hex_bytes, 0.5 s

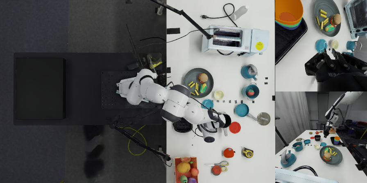R 600 1869 -118, 26 81 53, 63 -56 54, 31. Camera 1992, 2 100 1, 100 -2 0

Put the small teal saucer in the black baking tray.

70D64B9576BE9B543CA84
